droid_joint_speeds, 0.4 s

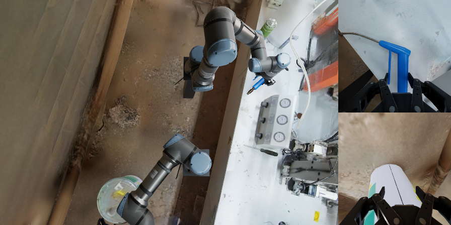R joints 143 -185 -31 -84 72 0, -591 -727 -384, 4 57 -82, -85 45 27, 88. L joints -84 -92 -133 -44 90 -36, 404 218 40, 0 0 -100, 67 -74 0, 59. Camera -165 -284 1435, 0 20 -98, 100 2 0

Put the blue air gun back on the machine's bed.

[0.00, 0.00, -0.01, 0.00, 0.00, 0.00, 0.00, 0.00, -0.01, 0.01, -0.02, 0.00, 0.00, 0.00]
